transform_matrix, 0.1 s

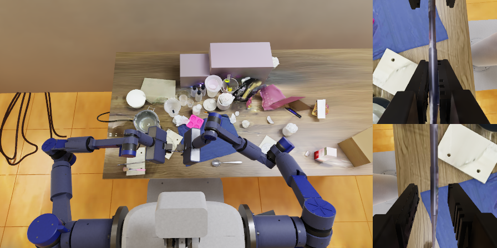R 335 2 186, 2 38 -93, 100 -6 0, 22. L 338 70 194, -2 -44 -90, -100 7 -1, 6. Camera 57 -12 1310, 35 0 -94, -2 -100 0
right matrix: 0.053 0.998 0.019 0.335 0.925 -0.057 0.376 0.002 0.376 -0.002 -0.927 0.186; gripper: 0.022
left matrix: -0.062 -0.998 -0.024 0.338 -0.894 0.066 -0.443 0.070 0.444 -0.006 -0.896 0.194; gripper: 0.006

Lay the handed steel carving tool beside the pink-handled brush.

right matrix: 0.053 0.998 0.016 0.332 0.926 -0.055 0.375 -0.009 0.375 -0.005 -0.927 0.204; gripper: 0.062
left gripper: 0.000
